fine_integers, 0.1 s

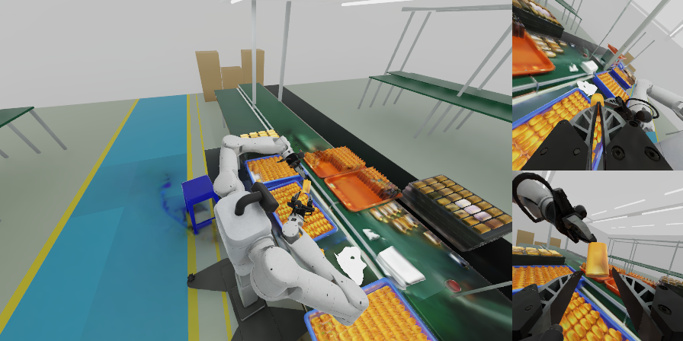R 411 109 277, 78 61 13, 58 -79 21, 56. L 449 166 332, 13 -91 -40, -71 -37 60, 5. Camera -131 -337 1024, 34 67 -67, 89 -45 0
41050,10893,27657,-17053,-7921,-20841,5585,44921,16623,33203,19111,-7181,6464,507

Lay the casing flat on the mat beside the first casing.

41310,11029,27775,-17046,-7907,-20860,5551,44696,16393,33222,19127,-7227,6464,0
